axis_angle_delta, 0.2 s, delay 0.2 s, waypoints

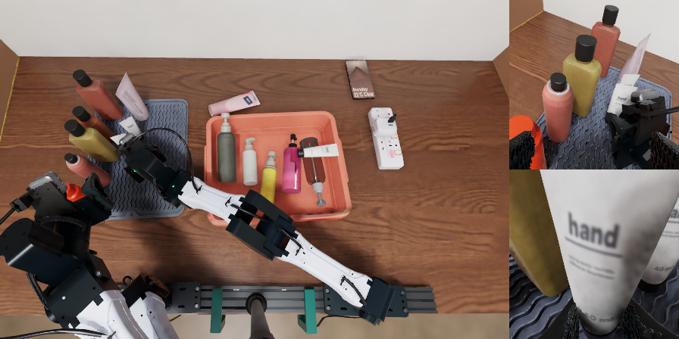R 390 378 56, 60 72 -35, 76 -65 -3, 27. L 224 387 243, 88 30 -37, 39 -91 17, 71. Camera 53 30 802, 36 -1 -93, 1 -100 2

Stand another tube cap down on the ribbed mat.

right position: 0.8 -0.2 -1.7; rotation: -0.25 -0.58 -0.78 2.7; gripper: 0.0
left position: 0.0 -0.1 0.0; rotation: 0.10 0.96 0.26 0.6; gripper: 7.2
